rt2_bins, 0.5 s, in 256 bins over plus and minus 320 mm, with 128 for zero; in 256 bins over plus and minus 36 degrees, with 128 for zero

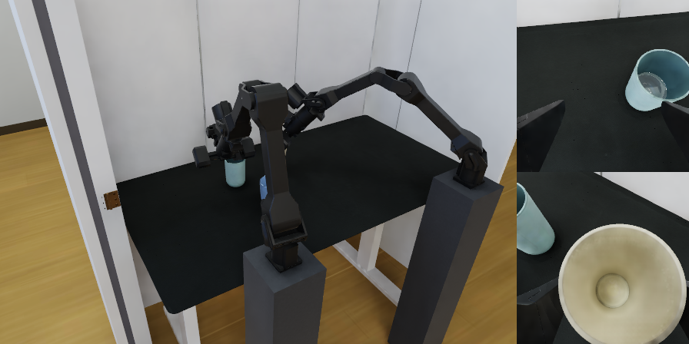R 500 33 118, 51 38 -78, 58 -81 -1, 72. L 454 273 140, 64 -8 -77, -12 -99 0, 86. Camera -555 718 799, 73 -42 -54, -50 -87 0

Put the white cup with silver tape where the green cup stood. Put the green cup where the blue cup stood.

0 129 138 126 128 128 133 61 128 128 128 128 128 128 0
